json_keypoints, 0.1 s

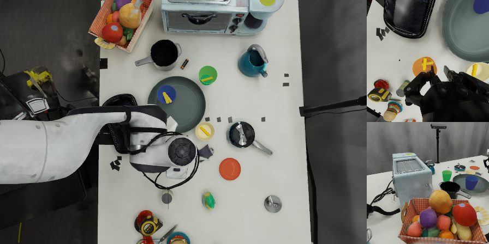R 610 -221 80, -10 -1 -99, 92 39 -10, 36. Camera 657 -183 938, 3 7 -100, 95 -32 0
{"arm": {"points": [622.1, -219.1, 199.8, 584.2, -231.7, 83.2, 635.7, -209.8, 77.7]}}

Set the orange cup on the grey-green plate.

{"arm": {"points": [622.0, -220.4, 192.7, 581.4, -237.1, 77.5, 632.9, -216.0, 70.0]}}
